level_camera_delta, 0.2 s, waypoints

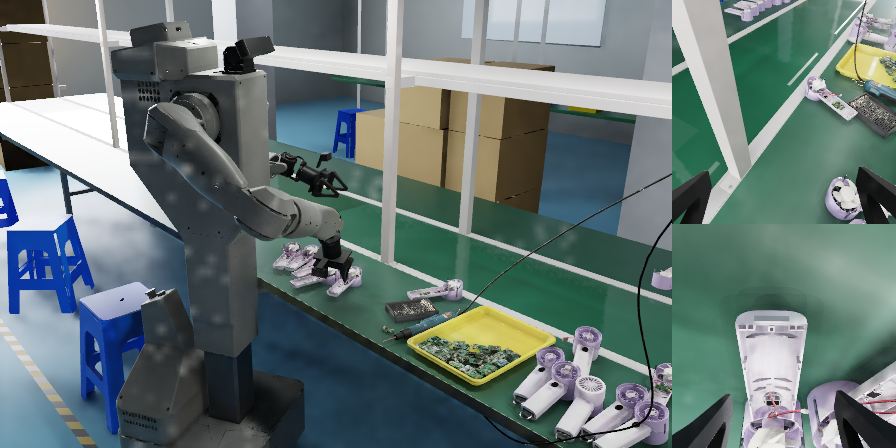R -1 814 1754, 11 96 25, -90 -1 44, 62. L 14 609 1988, 88 35 -33, -34 -3 -94, 89. Camera 879, 0 34 94, 100 0 0

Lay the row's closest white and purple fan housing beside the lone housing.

R506497499500501498501 L500500500
